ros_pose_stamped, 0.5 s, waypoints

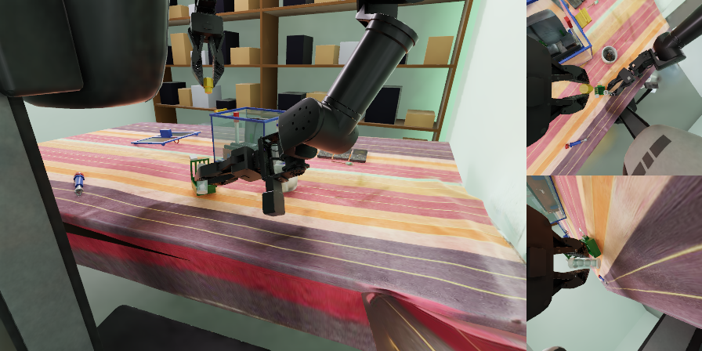R 193 -75 53, 4 91 -40, -78 28 55, 26. L 305 -50 279, -34 -15 -93, -60 80 9, 24. Camera -361 -415 321, 88 28 -38, 31 -95 0
right_pose: {position: {x: 0.1932, y: -0.0750, z: 0.0532}, orientation: {x: -0.354, y: 0.759, z: 0.484, w: 0.255}}
right_gripper: {position: 0.0259}
left_pose: {position: {x: 0.3047, y: -0.0503, z: 0.2789}, orientation: {x: 0.318, y: -0.929, z: 0.015, w: 0.187}}
left_gripper: {position: 0.0236}

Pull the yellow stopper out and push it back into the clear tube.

right_pose: {position: {x: 0.1801, y: -0.0764, z: 0.0399}, orientation: {x: -0.326, y: 0.792, z: 0.484, w: 0.180}}
right_gripper: {position: 0.0000}
left_pose: {position: {x: 0.3046, y: -0.0503, z: 0.2789}, orientation: {x: 0.319, y: -0.929, z: 0.015, w: 0.187}}
left_gripper: {position: 0.0003}
